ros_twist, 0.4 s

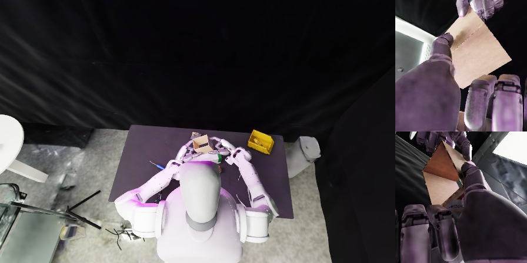R 456 -40 197, -19 98 -11, -98 -19 1, 69, tips -53 -58 200, -53 -144 201, -25 -78 97, -4 -80 91, 14 -84 82. L 444 21 210, 19 -97 12, 98 19 -1, 72, tips -52 63 196, -54 152 195, -22 83 95, -3 85 90, 15 90 78. Camera -93 -1 1357, 50 3 -87, 4 -100 -1

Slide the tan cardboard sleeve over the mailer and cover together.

right_twist: {linear: {x: 0.002, y: -0.001, z: -0.001}, angular: {x: 0.00, y: 0.00, z: -0.01}}
right_gripper: {position: 0.056}
right_thumb: {thumb_x: 0.000, thumb_y: 0.000, thumb_z: 0.000}
right_index: {index_x: 0.000, index_y: 0.000, index_z: 0.000}
right_middle: {middle_x: 0.000, middle_y: 0.000, middle_z: 0.000}
right_ring: {ring_x: 0.000, ring_y: 0.000, ring_z: 0.000}
right_little: {little_x: 0.000, little_y: 0.000, little_z: 0.000}
left_twist: {linear: {x: -0.006, y: 0.025, z: -0.004}, angular: {x: 0.00, y: 0.00, z: 0.00}}
left_gripper: {position: 0.087}
left_thumb: {thumb_x: -0.006, thumb_y: -0.015, thumb_z: -0.001}
left_index: {index_x: -0.005, index_y: 0.011, index_z: -0.002}
left_middle: {middle_x: 0.000, middle_y: 0.000, middle_z: 0.000}
left_ring: {ring_x: 0.000, ring_y: 0.000, ring_z: 0.000}
left_little: {little_x: 0.000, little_y: 0.000, little_z: 0.000}
